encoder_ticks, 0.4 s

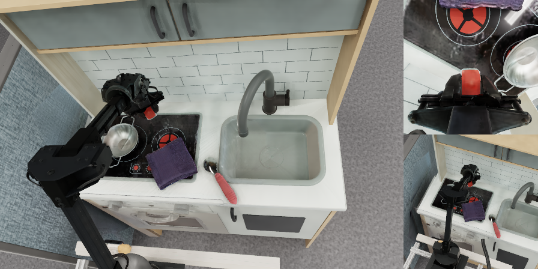R joints 4 25 4 14 53 -39, 391 57 130, 16 15 -98, -61 79 3, 26. Camera 8 -251 764, 44 22 -87, 13 -97 -19
2093,2336,2096,2210,2651,1605,26

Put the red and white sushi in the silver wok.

2211,2252,2241,2156,2545,1848,0
